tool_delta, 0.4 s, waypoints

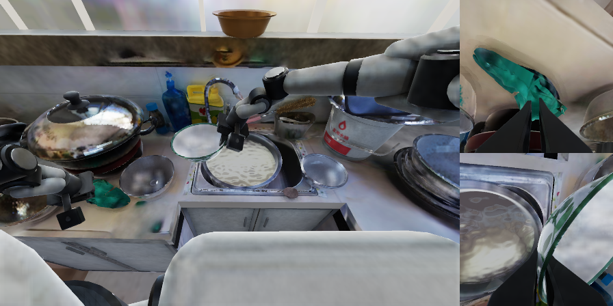R -24 375 410, -43 90 -1, -90 -43 -1, 7. L -445 471 265, -12 96 26, -90 1 -44, 9. Base. Camera 533, 0 72 70, 100 -1 0

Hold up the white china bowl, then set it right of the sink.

R500501499500500500493 L509501511500503501491 B500500500
